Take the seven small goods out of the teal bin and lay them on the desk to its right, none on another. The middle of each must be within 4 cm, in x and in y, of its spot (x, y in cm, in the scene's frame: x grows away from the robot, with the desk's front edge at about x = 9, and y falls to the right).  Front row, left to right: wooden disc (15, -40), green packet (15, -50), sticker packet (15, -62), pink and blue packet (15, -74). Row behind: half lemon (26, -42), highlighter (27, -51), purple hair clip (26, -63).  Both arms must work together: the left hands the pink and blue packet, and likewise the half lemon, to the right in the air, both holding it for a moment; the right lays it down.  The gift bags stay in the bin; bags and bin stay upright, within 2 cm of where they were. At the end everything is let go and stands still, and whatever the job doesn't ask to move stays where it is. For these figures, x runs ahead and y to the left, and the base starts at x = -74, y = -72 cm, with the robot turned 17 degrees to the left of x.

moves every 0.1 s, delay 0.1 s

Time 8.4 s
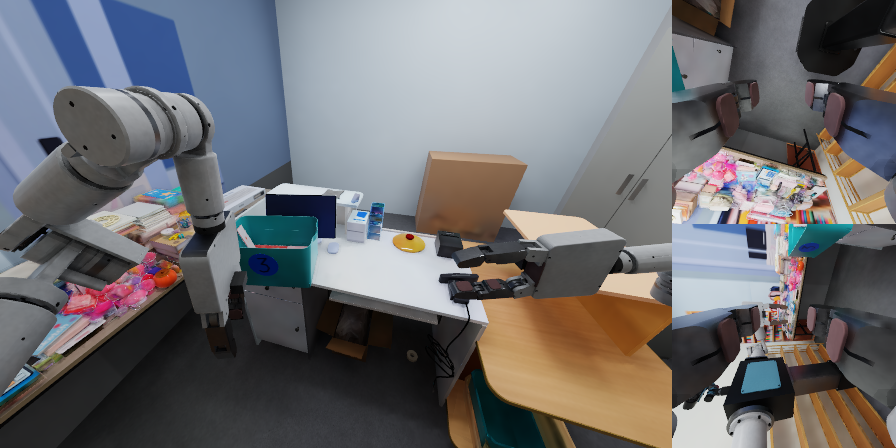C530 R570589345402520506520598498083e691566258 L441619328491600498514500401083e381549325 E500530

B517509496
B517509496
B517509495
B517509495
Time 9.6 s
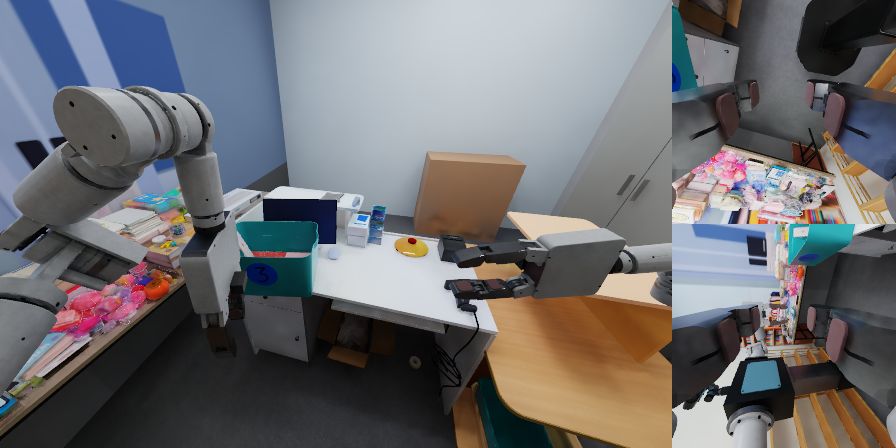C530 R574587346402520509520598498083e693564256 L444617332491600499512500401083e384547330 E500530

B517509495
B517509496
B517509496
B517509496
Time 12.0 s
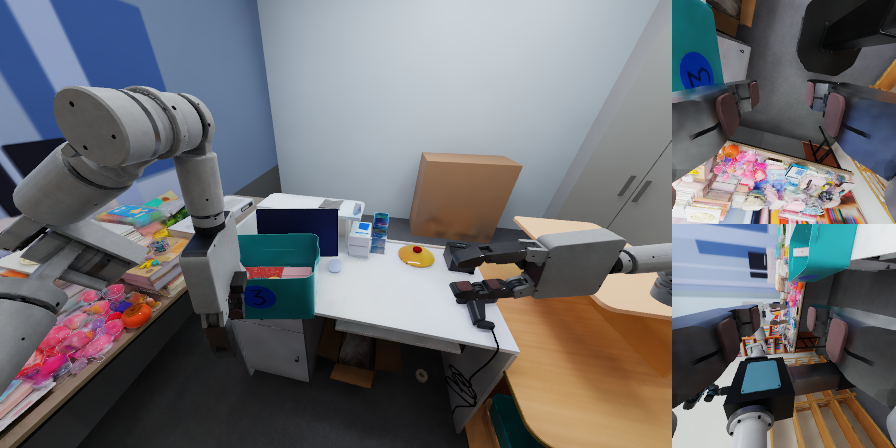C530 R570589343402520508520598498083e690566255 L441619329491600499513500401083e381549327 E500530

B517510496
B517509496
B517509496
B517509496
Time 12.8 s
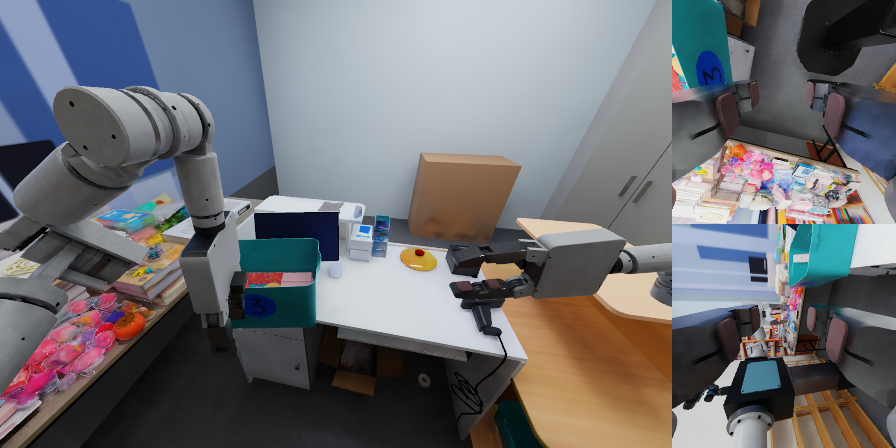C530 R571585343402520508520598498083e691562255 L441615328491600499513500401083e382545326 E500530

B517509496
B517509496
B517509496
B517509495
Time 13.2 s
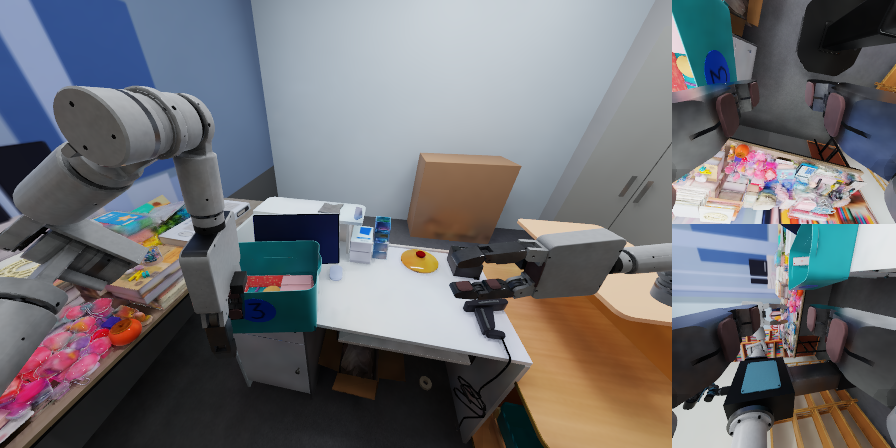C531 R571589341402520508520598498083e690566252 L441619327491600499512500401083e381549325 E500530

B517510495
B517510495
B517510496
B517509496
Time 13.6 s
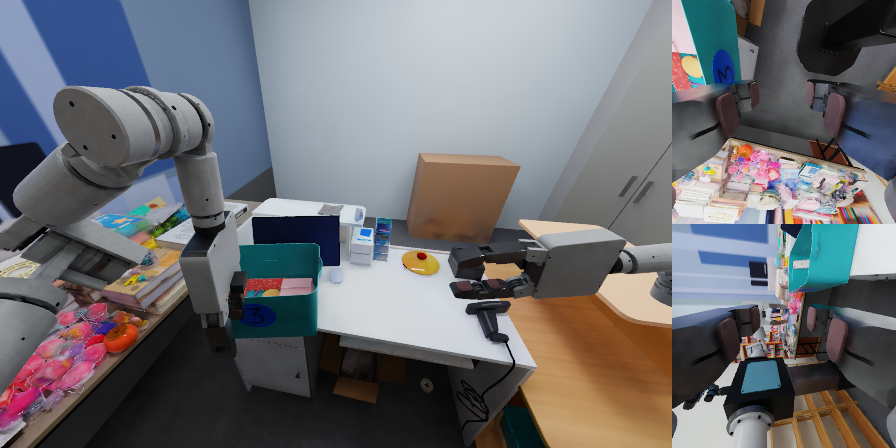C530 R570589345402520507520598498083e691565258 L441619329491600499514500401083e381549326 E500530

B517509496
B517509495
B517509495
B517509495
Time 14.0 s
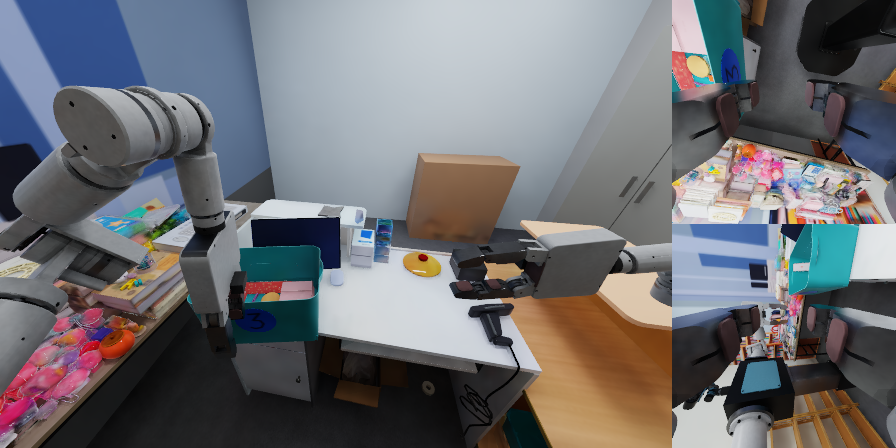C530 R572589343402520507520598498083e692566255 L443619327491600499513500401083e383549324 E500530

B517509496
B517509496
B517509496
B517509496
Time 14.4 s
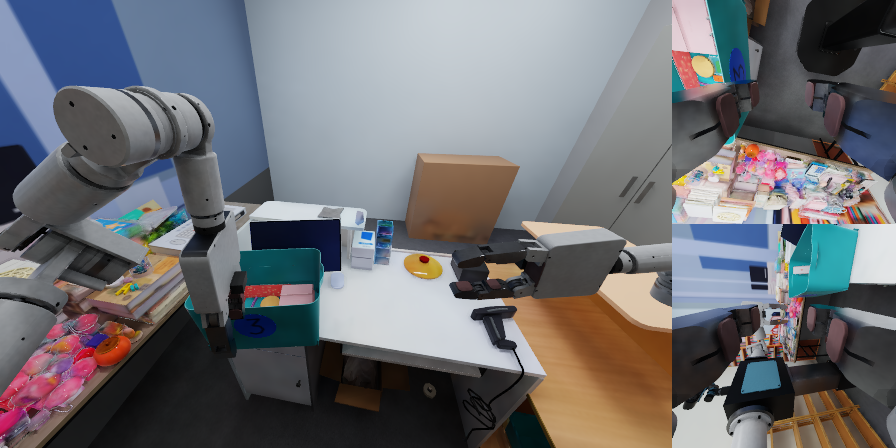C530 R569588345402520506520598498083e690565259 L440618328491600498515500401083e380548324 E500530

B517510495
B517510495
B517510495
B517509496
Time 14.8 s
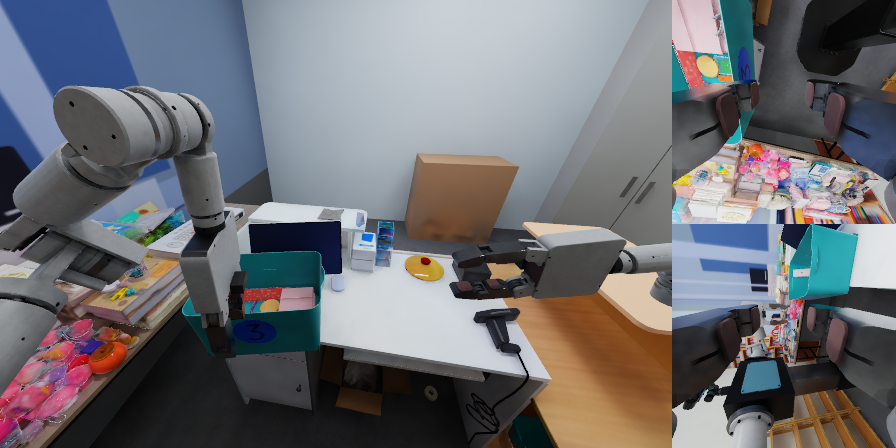C530 R570589344402520508520598498083e689566256 L440619330491600499513500401083e380549327 E500530

B517509496
B517509496
B517509496
B517509495
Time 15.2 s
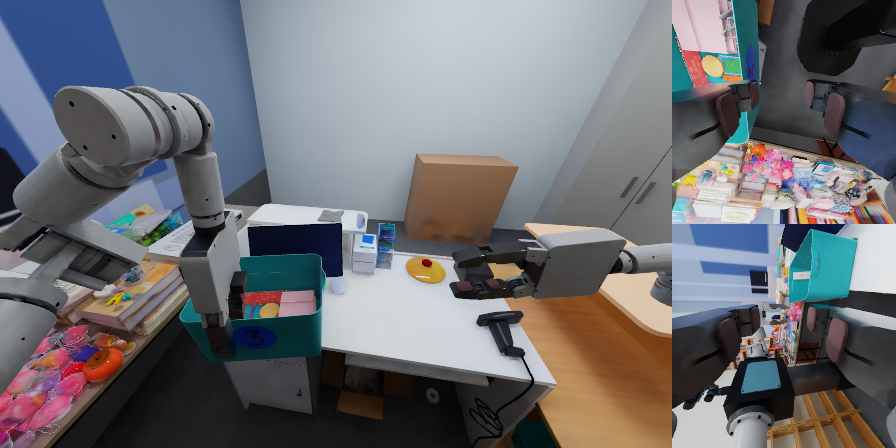C530 R569587345402520508520598498083e688564257 L439617330491600499513500401083e379547328 E500530

B517509495
B517509495
B517509495
B517509496
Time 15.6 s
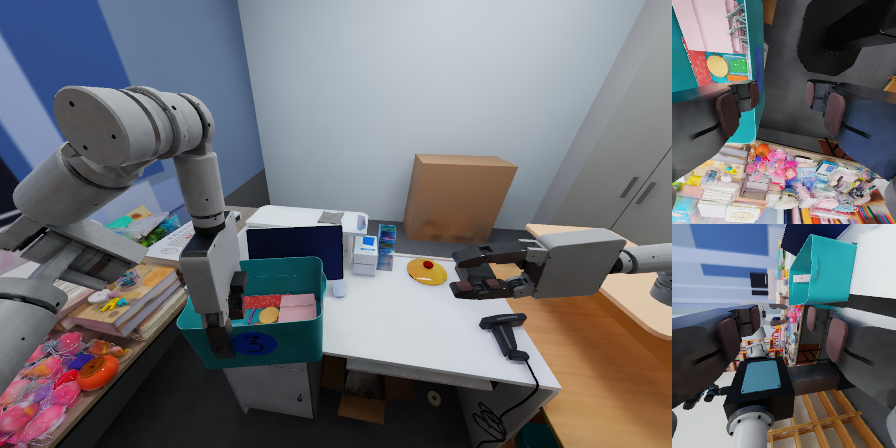C530 R569588344402520508520598498083e688564255 L439618329491600499513500401083e379548327 E500530

B517510496
B517510496
B517510496
B517509496
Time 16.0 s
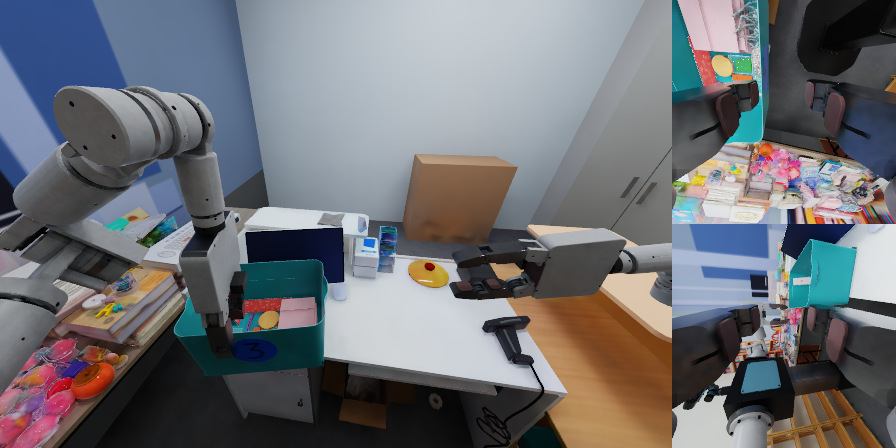C530 R570588345402520508520598498083e690565257 L440618330491600499513500401083e380548328 E500530

B517509495
B517509495
B517509495
B517509496
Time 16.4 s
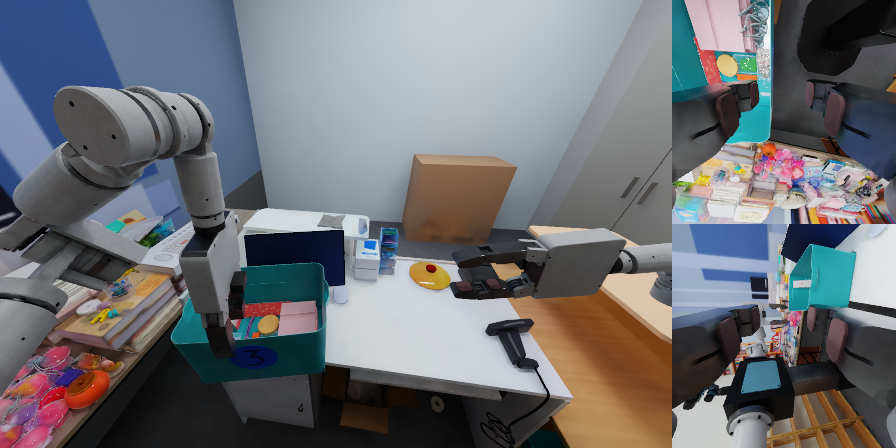C530 R570588342402520508520598498083e690564254 L440618327491600499513500401083e380548325 E500530

B517509496
B517509496
B517509495
B517510495
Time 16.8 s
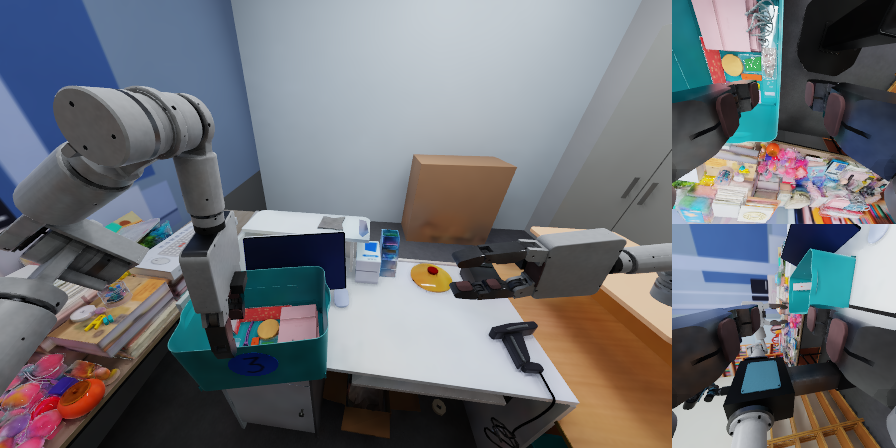C530 R570587343402520507520598498083e690564255 L440617327491600499514500401083e381547324 E500530

B517510496
B517510496
B517509496
B517509496
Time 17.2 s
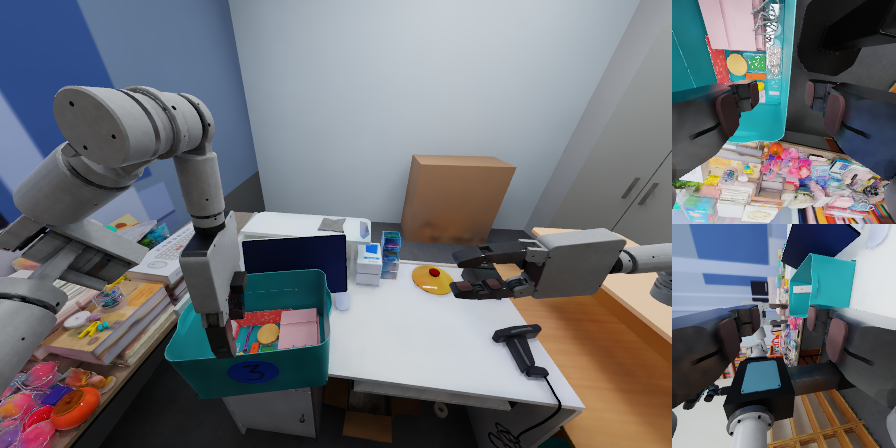C530 R569589344402520508520598498083e689566256 L440619329491600499513500401083e380549327 E500530

B517509495
B516509495
B517509495
B517509495
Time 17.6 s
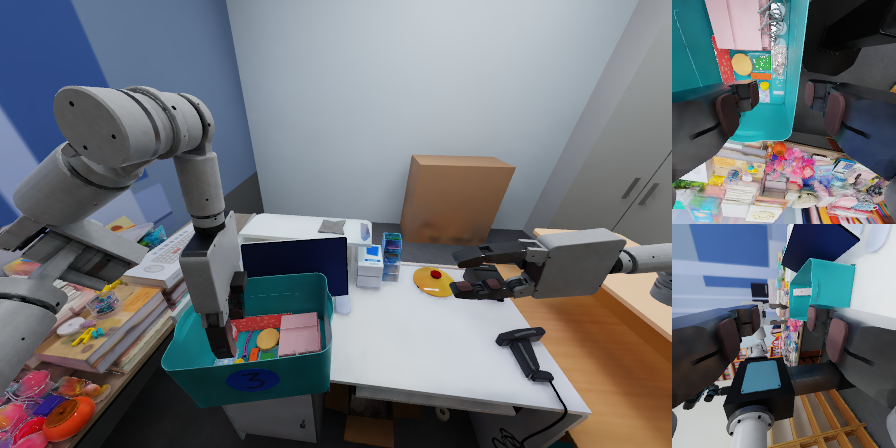C530 R571588343402520508520598498083e691565254 L442618328491600499513500401083e382548326 E500530

B517509496
B517509496
B517510496
B517510496
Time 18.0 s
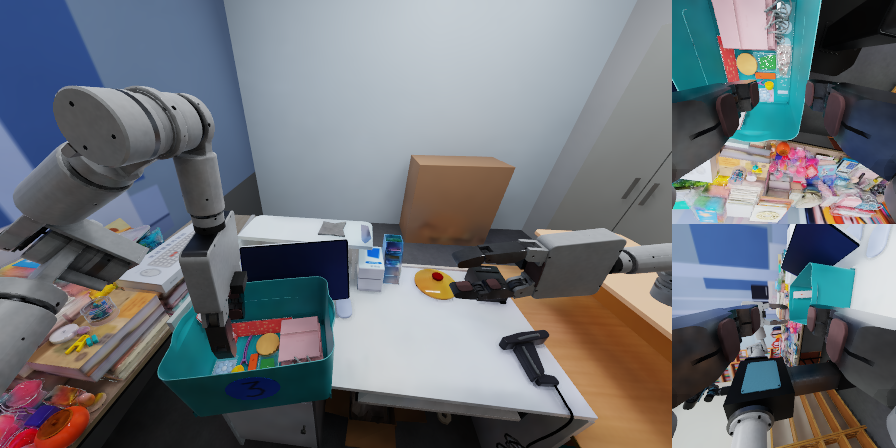C530 R568586347402520508520598498083e688563258 L438616332491600499513500401083e378546329 E500530

B517510495
B517509496
B517509495
B517509495
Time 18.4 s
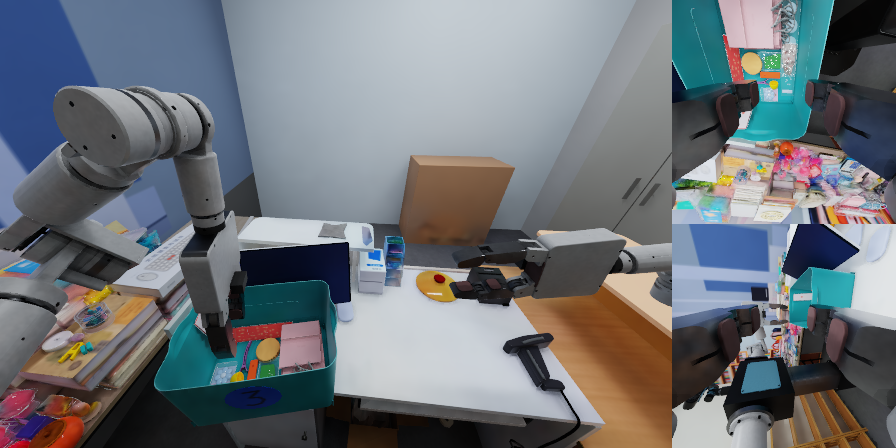C530 R571590345402520507520598498083e691567257 L441620329491600499513500401083e382550327 E500530

B517509495
B517509496
B517509496
B516509496
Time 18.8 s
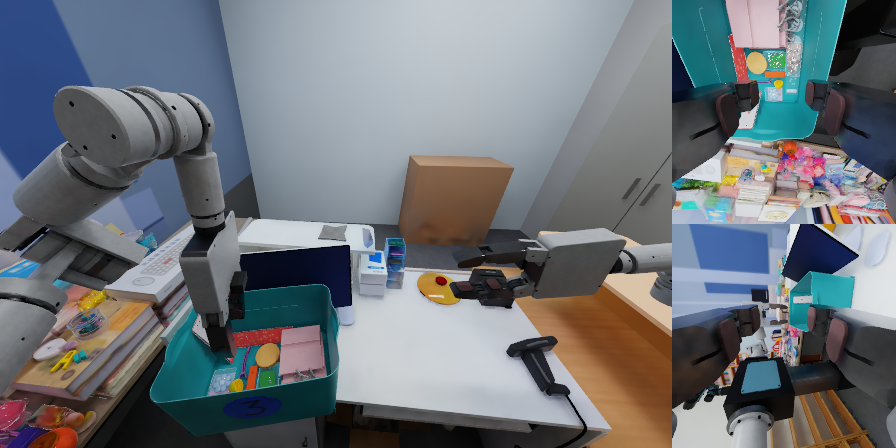C531 R572588343402520507520598498083e692564256 L442618327491600499514500401083e382548324 E500530

B516510496
B516510495
B517510495
B517509496
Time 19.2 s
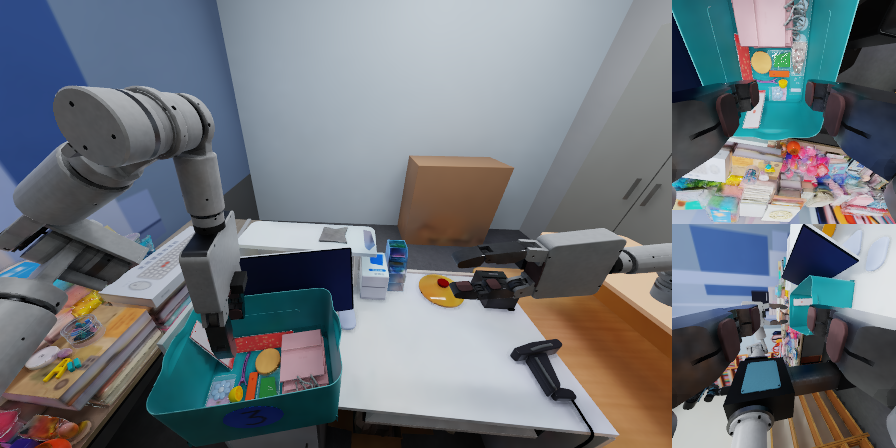C530 R569591343402520507520598498083e689568255 L439621327491600499514500401083e380551324 E500530

B517509496
B517509496
B517509496
B517509495
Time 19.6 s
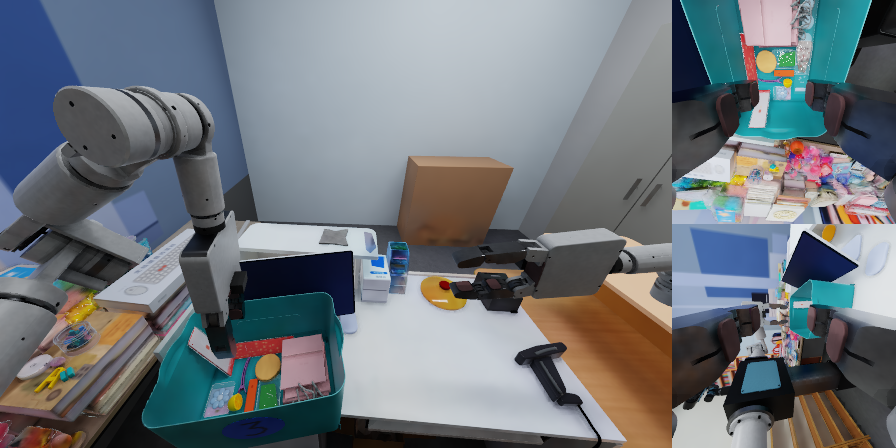C530 R569588344402520507520598498083e688564256 L439618329491600499513500401083e379548326 E500530

B513507496
B508505498
hold
hold
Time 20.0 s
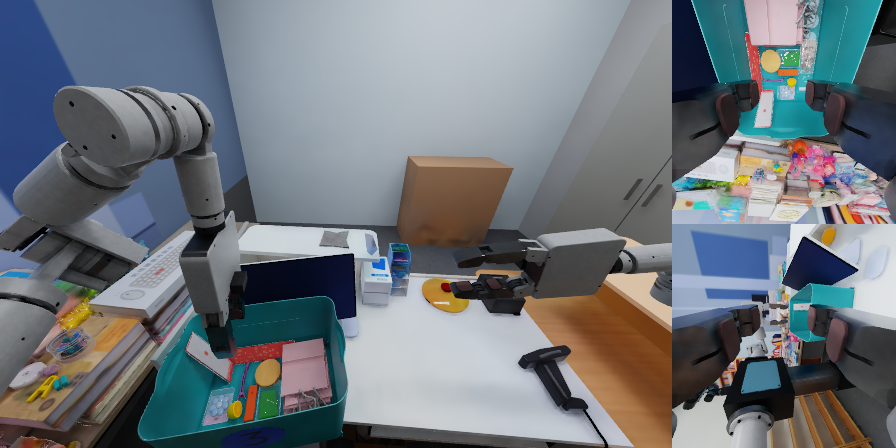C530 R570588343402520507520598498083e690564256 L440618327491600499514500401083e380547324 E499531

hold
E457622
E457622
E485575
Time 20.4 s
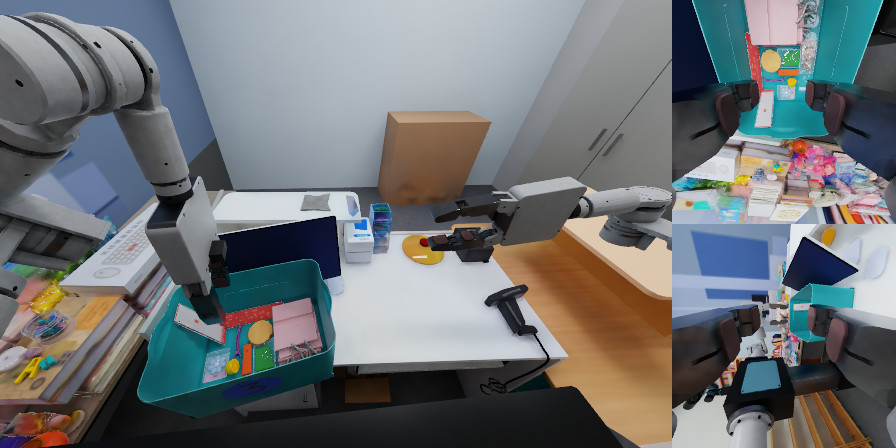C540 R560586347402520498520598500083e688562271 L433616319491600498523500403083e373546310 E494541

E499519
hold
hold
L497511497499500506500
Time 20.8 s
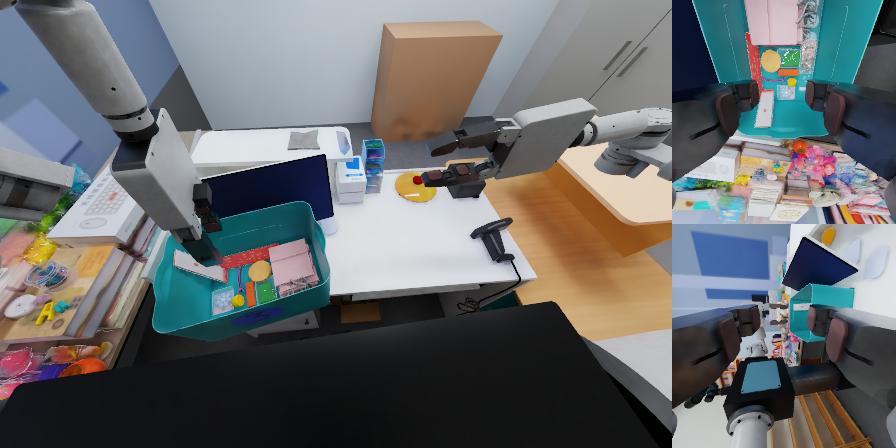C555 R557583353402520493520598501083e688559284 L431613318491600497528500404083e373543307 E491554

L495523495497500511500
L494536492495500517500
L492545490493500522500
L491551488492500525500
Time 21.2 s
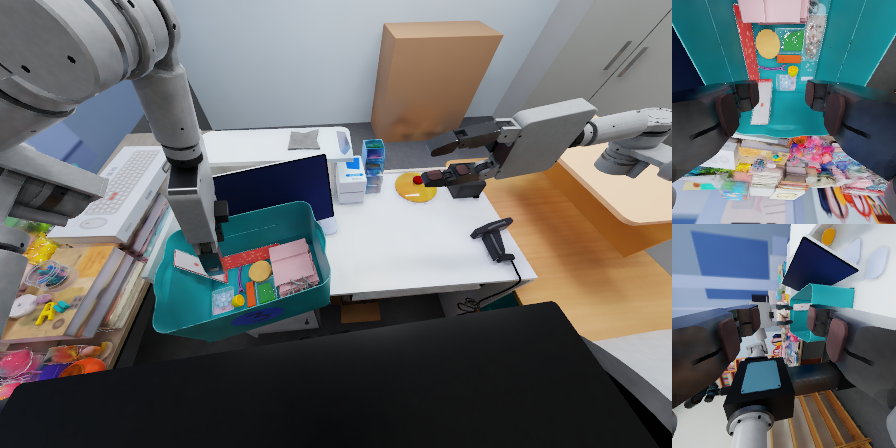C555 R557583353402520493520598501083e688559284 L428625316472596492528501404083e385546310 E491554

L491553488492500526500
L490554487492501527500
L489553487492501527500
L488548488493500521500
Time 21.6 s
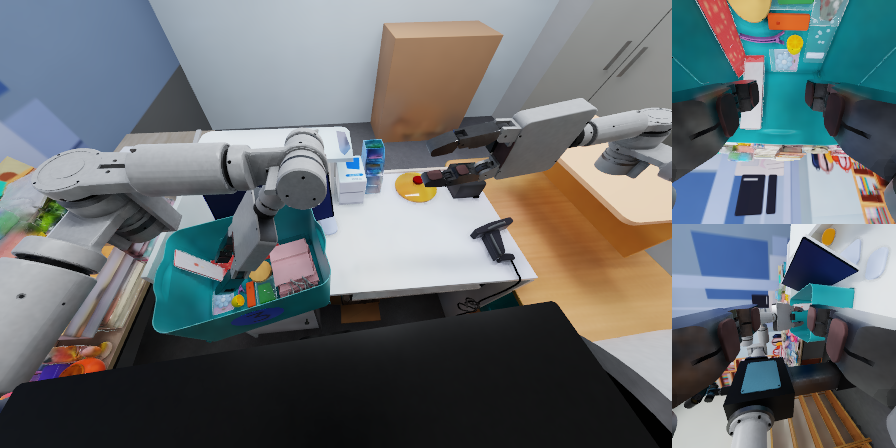C555 R557583353402520493520598501083e688559284 L423647312437576482528501404083e413560312 E492554

L487542489495500515500
L484537490497500508500
L482534490
L478532492
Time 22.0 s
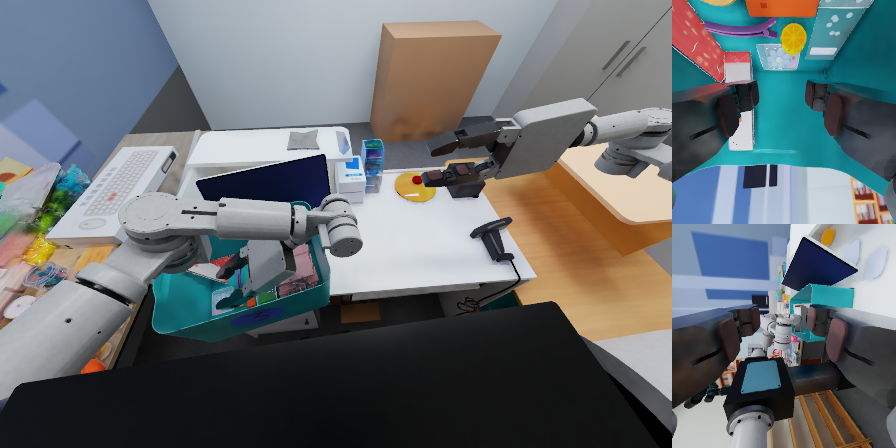C555 R557583353402520493520598501083e688559284 L417665308424561478528500404083e427576307 E492554

L476530492
L480525493
L484520495e482518498
L491510497e489513498
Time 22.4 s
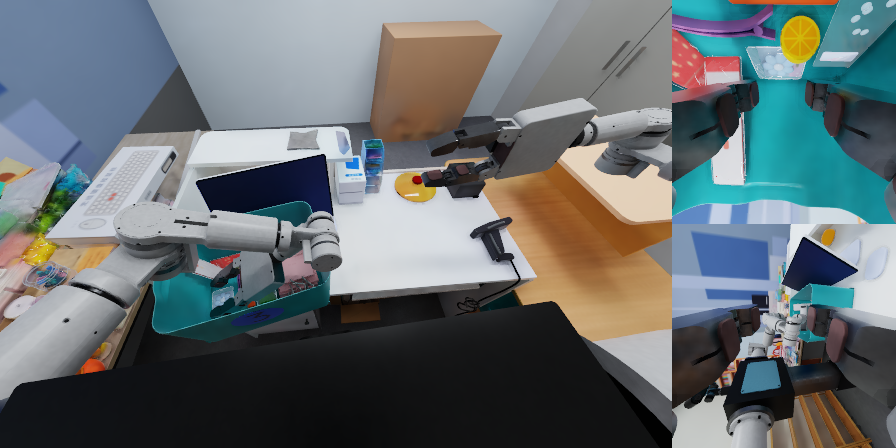C555 R557583353402520493520598501083e688559284 L408677305424561479528501404083e420582308 E491554

L498503497
hold
hold
hold
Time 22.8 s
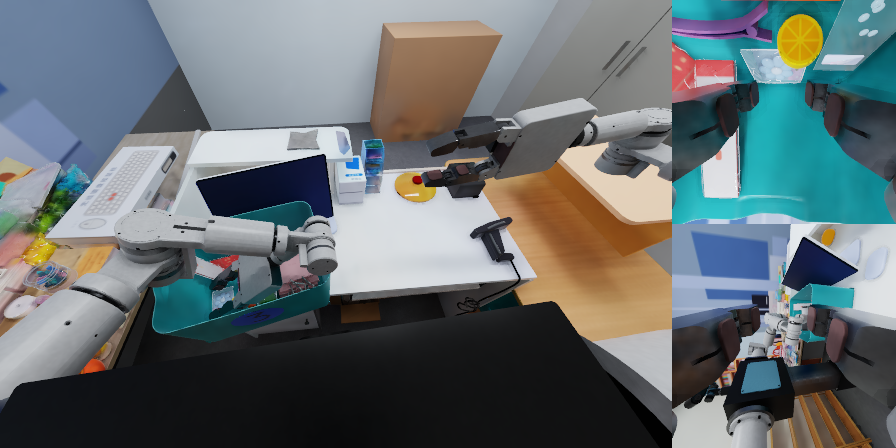C555 R557583353402520493520598501083e688559284 L407679304424561478528500404083e417586307 E491554

hold
L500501500
L499501500
L499502500501500500500
L499502500
L499502499
L499502499
L498502500
